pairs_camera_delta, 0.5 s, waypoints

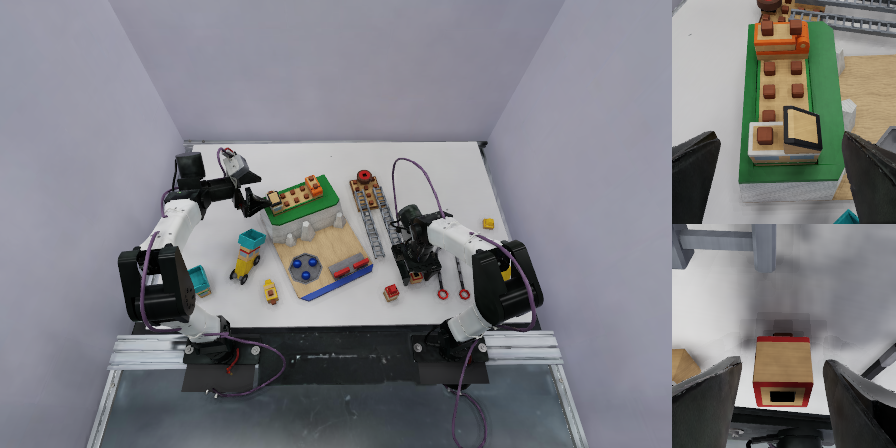R 234 158 985, 0 52 86, 97 -21 13, 56. L -203 -95 928, 87 -23 44, 44 78 -44, 88. Camera 950, 1 -51 -86

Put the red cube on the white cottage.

R: position x=+0 y=+2 z=+4 rotation rx=-0.4 ry=+0.2 rz=+0.0 grip=-1 | L: position x=+0 y=+0 z=+0 rotation rx=-0.1 ry=+0.0 rz=+0.0 grip=-1
